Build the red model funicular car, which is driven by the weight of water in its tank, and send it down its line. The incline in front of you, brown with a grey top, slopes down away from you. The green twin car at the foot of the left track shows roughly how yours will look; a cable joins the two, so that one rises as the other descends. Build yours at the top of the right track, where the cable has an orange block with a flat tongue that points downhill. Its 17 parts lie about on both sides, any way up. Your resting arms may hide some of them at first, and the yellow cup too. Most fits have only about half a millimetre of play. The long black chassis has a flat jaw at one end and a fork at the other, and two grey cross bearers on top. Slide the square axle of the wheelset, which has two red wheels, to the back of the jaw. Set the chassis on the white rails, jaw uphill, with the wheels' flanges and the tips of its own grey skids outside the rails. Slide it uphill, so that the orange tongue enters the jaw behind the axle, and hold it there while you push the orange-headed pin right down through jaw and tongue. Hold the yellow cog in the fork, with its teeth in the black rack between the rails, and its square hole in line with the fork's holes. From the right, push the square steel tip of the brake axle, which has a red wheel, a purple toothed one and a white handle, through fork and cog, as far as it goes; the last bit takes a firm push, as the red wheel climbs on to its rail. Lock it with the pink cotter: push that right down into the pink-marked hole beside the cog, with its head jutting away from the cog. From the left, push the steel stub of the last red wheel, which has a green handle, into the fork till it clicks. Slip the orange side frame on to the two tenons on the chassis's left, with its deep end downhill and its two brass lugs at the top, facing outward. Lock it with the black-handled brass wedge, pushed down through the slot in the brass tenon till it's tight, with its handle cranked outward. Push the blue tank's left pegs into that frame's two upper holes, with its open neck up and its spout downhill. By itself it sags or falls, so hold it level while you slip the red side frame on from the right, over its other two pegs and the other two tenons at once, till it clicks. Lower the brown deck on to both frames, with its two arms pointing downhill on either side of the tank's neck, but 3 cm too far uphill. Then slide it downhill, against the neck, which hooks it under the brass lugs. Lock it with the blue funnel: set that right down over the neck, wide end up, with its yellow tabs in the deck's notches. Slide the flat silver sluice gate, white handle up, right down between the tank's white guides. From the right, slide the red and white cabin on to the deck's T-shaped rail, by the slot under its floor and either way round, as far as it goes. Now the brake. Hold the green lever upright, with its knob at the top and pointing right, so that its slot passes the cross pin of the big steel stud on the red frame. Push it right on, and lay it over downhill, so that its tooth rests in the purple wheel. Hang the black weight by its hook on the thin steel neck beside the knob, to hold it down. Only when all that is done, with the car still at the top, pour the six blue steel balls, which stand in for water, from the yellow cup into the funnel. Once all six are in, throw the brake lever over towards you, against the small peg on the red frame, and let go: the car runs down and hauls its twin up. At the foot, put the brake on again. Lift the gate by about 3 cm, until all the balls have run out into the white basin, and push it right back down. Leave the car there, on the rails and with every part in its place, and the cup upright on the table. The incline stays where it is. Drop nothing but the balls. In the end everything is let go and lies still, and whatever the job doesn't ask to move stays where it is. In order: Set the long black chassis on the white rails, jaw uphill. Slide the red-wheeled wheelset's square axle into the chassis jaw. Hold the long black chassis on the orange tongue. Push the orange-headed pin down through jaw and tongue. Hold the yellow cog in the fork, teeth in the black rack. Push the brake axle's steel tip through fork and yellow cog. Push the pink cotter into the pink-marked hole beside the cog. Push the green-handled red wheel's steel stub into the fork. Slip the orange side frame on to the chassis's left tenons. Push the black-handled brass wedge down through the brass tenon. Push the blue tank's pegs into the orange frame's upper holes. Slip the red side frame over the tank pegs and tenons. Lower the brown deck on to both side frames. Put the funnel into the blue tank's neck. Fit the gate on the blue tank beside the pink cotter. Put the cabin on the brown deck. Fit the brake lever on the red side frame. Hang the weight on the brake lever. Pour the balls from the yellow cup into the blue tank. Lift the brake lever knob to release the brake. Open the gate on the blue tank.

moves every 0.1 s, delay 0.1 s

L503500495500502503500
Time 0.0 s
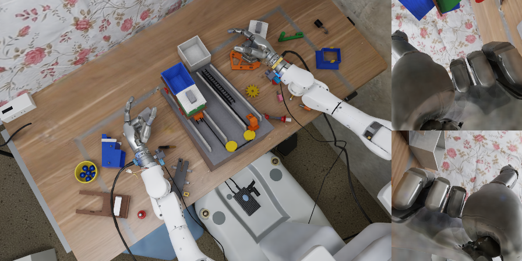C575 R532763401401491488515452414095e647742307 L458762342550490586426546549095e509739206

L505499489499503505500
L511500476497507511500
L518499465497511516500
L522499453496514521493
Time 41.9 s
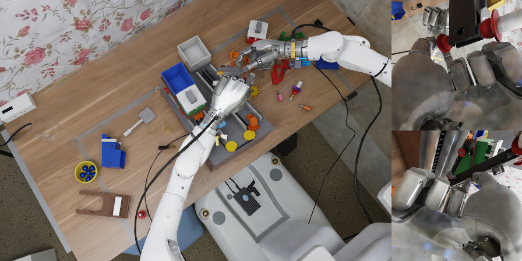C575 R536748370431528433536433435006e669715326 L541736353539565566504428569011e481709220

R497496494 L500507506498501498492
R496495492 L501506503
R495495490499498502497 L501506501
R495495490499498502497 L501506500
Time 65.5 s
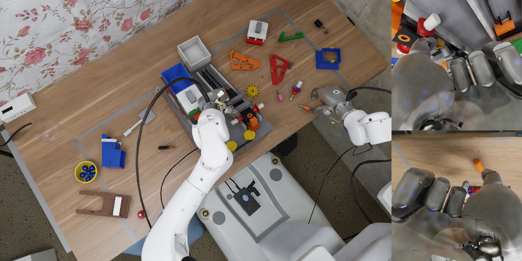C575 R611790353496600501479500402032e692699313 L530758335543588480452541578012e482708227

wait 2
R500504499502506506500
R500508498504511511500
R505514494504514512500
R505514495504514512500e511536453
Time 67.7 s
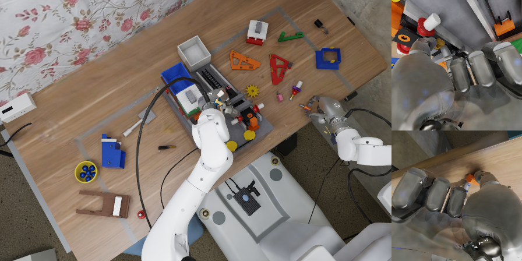C575 R610802353472595516453501412011e695724284 L530758335543588480452541577012e482708227

R500500500500500500492
R501495498
R502489497
R507482491
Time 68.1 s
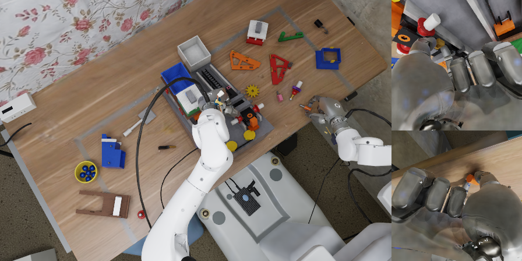C575 R610801352472595516453500412011e696723283 L530758335543588480452541577012e482708227

R512479485
R515479481e516485477
R516479481e515484475
R511488486
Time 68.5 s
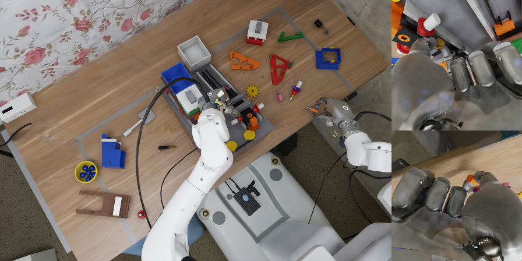C575 R614792346471594516453501412011e700719278 L530758335543588480452541577012e482708227

R505497494
hold
hold
hold
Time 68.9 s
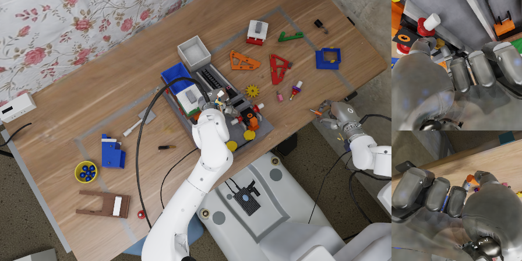C575 R615791344472595516453500412011e702717275 L530758335543588480452541577012e482708227

R497496505501500501492
R494492509502499503492
R485482519505497506492
R480476526507496508492
R474467534510495510492
R470461537511493511492
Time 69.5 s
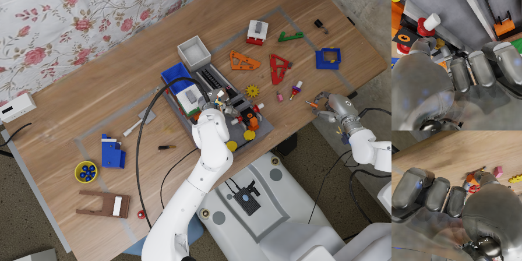C575 R607782353460589522457503410011e702715279 L530758335543588480452541577012e482708227

R468454537512492512492
R468451535513492512492e500494511
R469450530513491511492
R469449527512490511492
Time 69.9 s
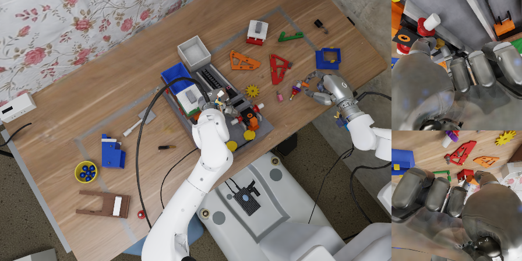C575 R595765364444578529466510407011e703712283 L530758335543588480452541577011e482708227

R469444524513490511492
R471443521514490511492
R470442515514488510492
R471442511514488509492
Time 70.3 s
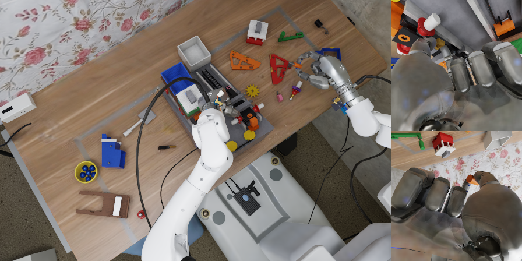C575 R581741373426560531480524405011e702709289 L530758335543588480452541577011e482708227

R471439505515487509492
R471439501516486509492
R472440494517485508492
R473441489517485507492
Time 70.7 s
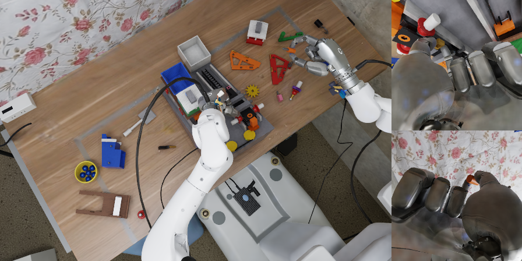C575 R570720372415546527492540409011e701707294 L530758335543588480452541577011e482708227

R474444481518484506492e493497517
R474445475520483505492e491497519
R475451468521482504492
R476455461522481503492
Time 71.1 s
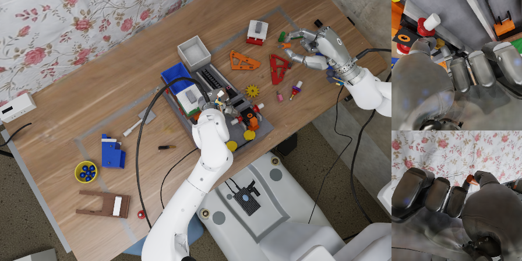C575 R560699363407533516509562422011e698705302 L530758335543588480452541577011e482708227

R478465455523481501492
R478472450524480500492e486497522
R480484448524481498492e484502521
R482491449525482497492
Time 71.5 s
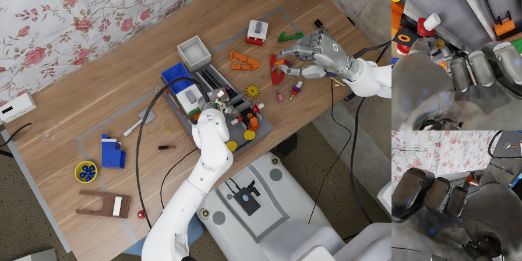C575 R551687343405530499527583451011e693701311 L530758335543588480452541577011e482708227

R483505451526482495492
R485514453526483494492e480502522
R486526460526485491492e479515517
R487529465526486491492
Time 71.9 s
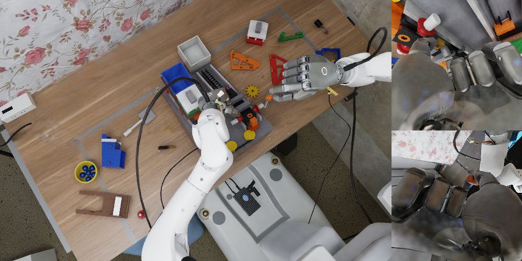C575 R544694320411543488544590498011e685700321 L530758335543588480452541577011e482708227

R488536474526487490492
R489542480526488489492e473510520
R491546492527490488492e472510519
R492547500527491487492
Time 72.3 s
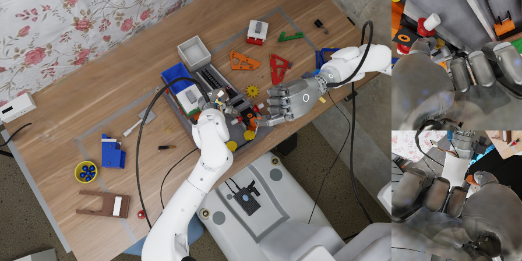C575 R541710312420560492554577534011e677703327 L530758335543588480452541577011e482708227

R494548511526493486492
R496548518526495485492
R499542527525497485492
R501535531523497486492
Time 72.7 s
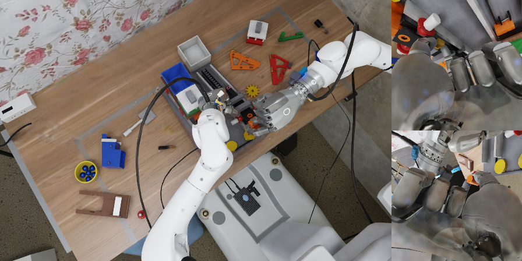C575 R539731317435575512564546562011e666703334 L530758335543588480452541577011e482708227

R502527533520499488492
R503521531517500489492
R504514525513500491492
R503510521510500493492e493483509
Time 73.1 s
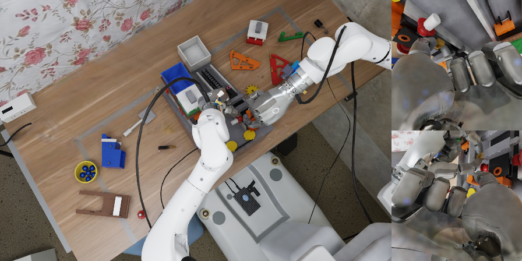C575 R541744331449579534568513572011e658700340 L530758335543588480452541577011e482708227

R502506515507501496492e498482507
R502504511505501497492
R501502504
hold
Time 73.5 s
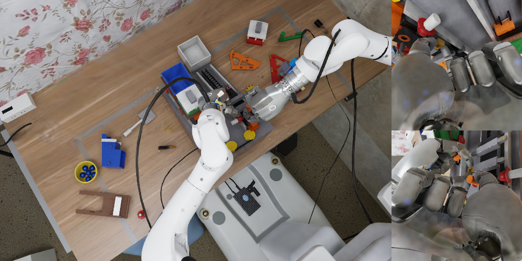C575 R541746335453579540569505572011e657696342 L530758335543588480452541577011e482708227

hold
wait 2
R501502500497499500493
R502505500495499500493
R501505500497500500493
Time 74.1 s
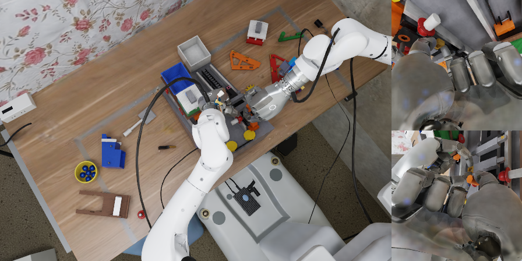C575 R542746335453580537569507572011e656696342 L530758335543588480452541577011e482708227

R501503499e503497500
Re503496500
hold
hold
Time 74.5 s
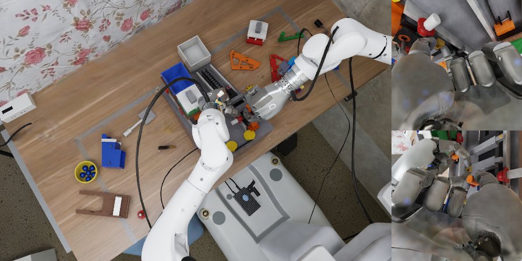C575 R542747335453580536569508572011e657696342 L530758335543588480452541577011e482708227

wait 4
R500502499499500501493
R500504499498500502493
R502507499
R502507498
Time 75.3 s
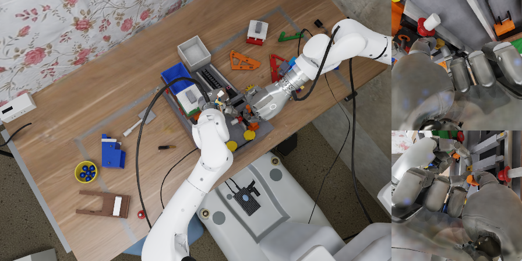C575 R542748334451580535568510572010e658696341 L530758335543588480452541577011e482708227

R502507497
R502507498e505495500
R502506499e504494500
R502505499
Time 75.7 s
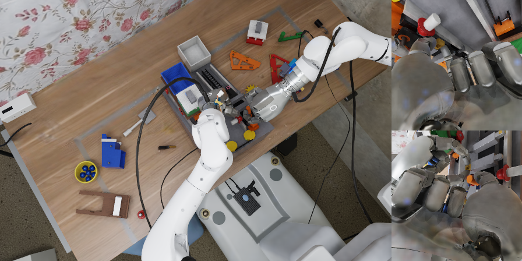C575 R542749334451580535568511572010e659695341 L530758335543588480452541577011e482708227

R501503499
R501502500
R501502500
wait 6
R501504499
R501506498498501500493
R502508497
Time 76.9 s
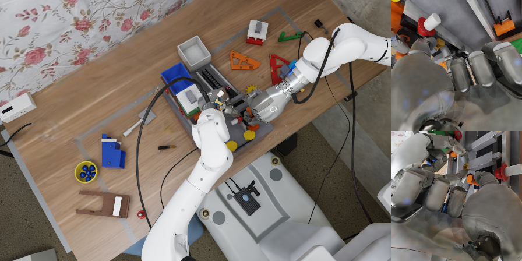C575 R543751333451580534568511572010e660695341 L530758335543588480452541577011e482708227

R502507497
R502505497
R503505497500499499493
R504506496
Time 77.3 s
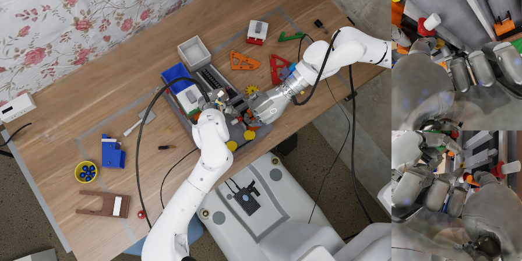C575 R543753332451580534569512571010e661695340 L530758335543588480452541577011e482708227

R505507496499499498493
R505507496
R505507496
R505507496
R505507496
R505507496
R505507496
R505507496
R505507496
R505507496
R505507496
R505507496
R505507496
R505507496
R505507496 L500500500500500500514
R505507496
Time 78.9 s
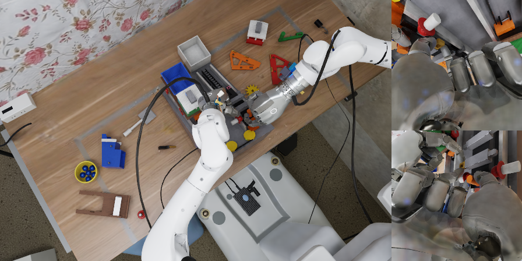C575 R543753332451580534569512572010e661695340 L530757335543588480452541578011e482708227

R505507496 L500500500500500500511
R504507496
R504505497499499499514 L498494502500500500508
R503504497 L495488503500500500507
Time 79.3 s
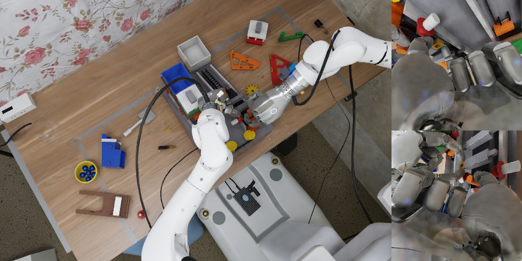C575 R543753332451580534569512572010e661695340 L530757335543588480452541577022e481707227

R502503498500500499512 L490477506
R498497501 L483468511
R501491499500500501508 L482471510503499501500
R504486497500500501508 L485480505503499501500
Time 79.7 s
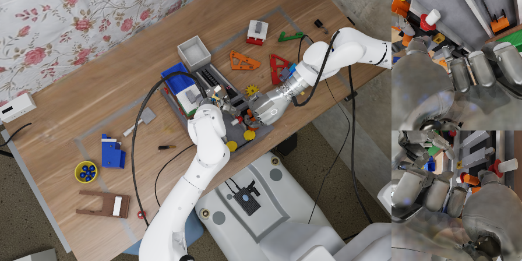C575 R544754332452581534569511572022e661695340 L528751335544587478453543577026e480704228

R509477492 L484480497
R512471491 L481473493
R505478501500502501500 L478469493503499502500
R497489511498505501500 L477469493503499502500
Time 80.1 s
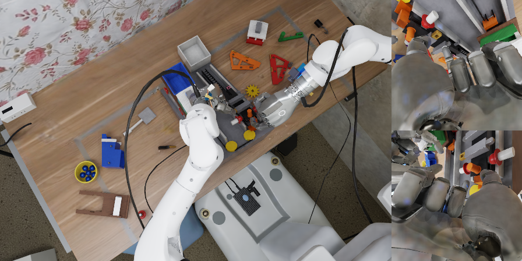C575 R548746329453581534570511571028e665692339 L523743332544587478453543577026e478701225

R492496526494511500500 L481474495
R488497536491516499500 L483478497
R489504548489522498518 L488484499
R491510555486525497518 L490488500
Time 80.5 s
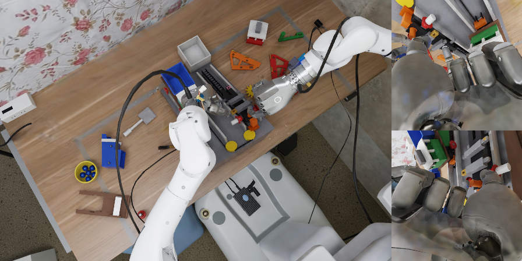C575 R545746342462586533583517553037e663692340 L518736329544587479453543577026e476697221

R499525555485525495524 L494492502
R503535551485525494517 L495494503
R510545542484524493514 L496495503
R514552535484523492507 L496495503
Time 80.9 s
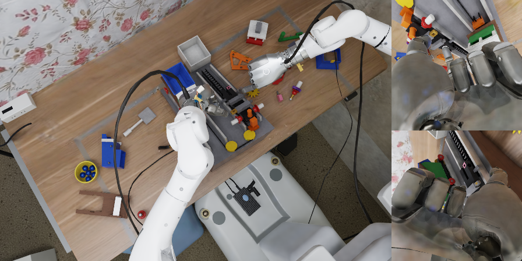C575 R547759362480595524597516517063e660696340 L517735328544587479453542577026e476697220

R516553527486519492500 L496495503
R516550520488516493500 L496495503
R515543514489514495500 L497496502
R514538510491512495500 L498497502
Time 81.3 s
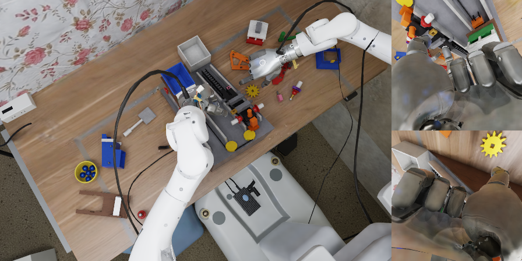C575 R553777370493599511600508494065e657701340 L517734329543588479453542578026e475697220

R511530506493509496500 L499499501
R507523504494507498500
R503514504496505499500
R501508503498503500500
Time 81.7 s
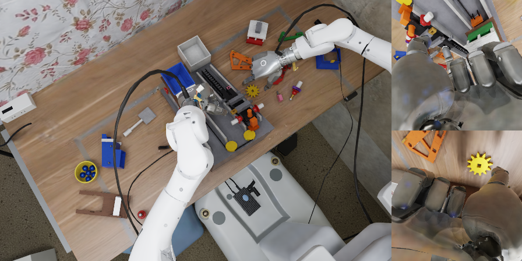C575 R558790372500600502598500481065e655705339 L516734329543588480452541578026e475696220

R498502501
R497499501
R496498501
R496497501
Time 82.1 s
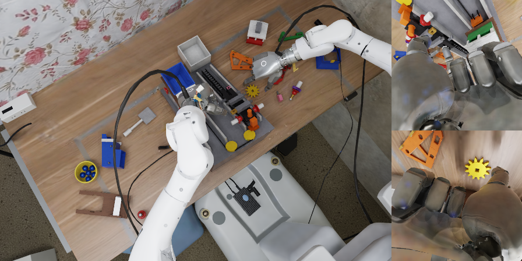C575 R559791373501600501598500480065e654705339 L516734329543588480452541578026e475696220

R496497500
R496497500
R497497500
R498498500
R498499500
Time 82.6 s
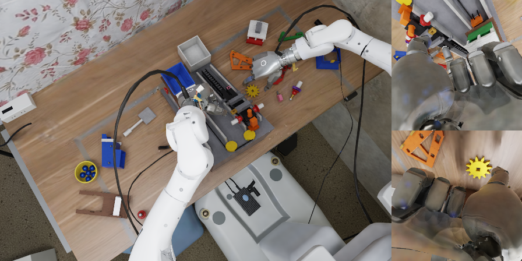C575 R558790373500600501598500480065e654706339 L516734329543588480452541578026e475696220

hold
hold
hold
hold
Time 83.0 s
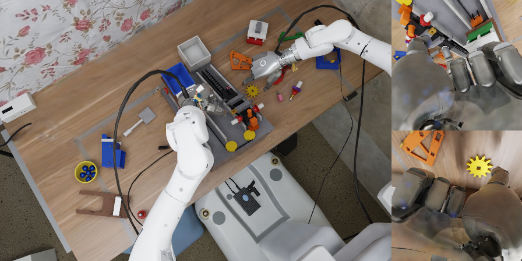C575 R558790373499600501598501480065e656706338 L516734329543588480452541578026e475696220

R501506500500508500500
R502511500499516500500
R506518495499517499500
R505519492499515499500
R503518492499508499500
